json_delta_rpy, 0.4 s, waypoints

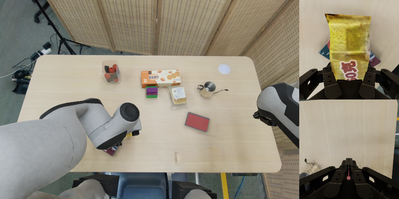R 389 -449 224, -1 0 -100, -100 1 1, 1. L 279 175 65, -10 33 -94, -95 -31 -1, 52. Camera 161 -7 872, 37 2 -93, 9 -100 1

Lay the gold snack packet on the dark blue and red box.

{"right": {"position": {"x": -0.1, "y": 0.0, "z": 0.1}, "rotation": {"roll": 0.0, "pitch": 0.1, "yaw": 0.0}, "grip": 0.00}, "left": {"position": {"x": -0.4, "y": 6.5, "z": -22.7}, "rotation": {"roll": -0.4, "pitch": 0.5, "yaw": 0.8}, "grip": 0.60}}
